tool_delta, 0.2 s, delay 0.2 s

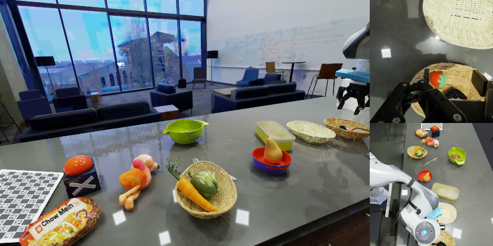R 739 269 790, -14 99 6, -28 -10 95, 66. Camera 421, -2 35 94, 100 5 0

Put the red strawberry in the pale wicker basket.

R475516494511493515504
